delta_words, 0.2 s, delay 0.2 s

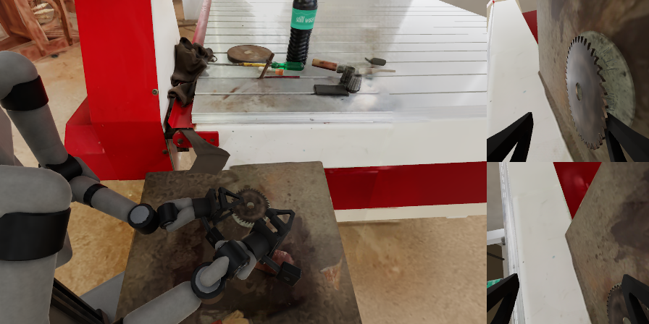R 109 542 341, 70 25 67, -26 96 -9, 90. L -10 598 443, 87 34 36, -38 92 6, 61. Camera 599, 1 69 72, 100 -2 0

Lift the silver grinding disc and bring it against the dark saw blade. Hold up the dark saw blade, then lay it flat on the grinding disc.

R open 1 L left 15 near 5 tipnear 2 ccw 1 tipleft 4 open 29
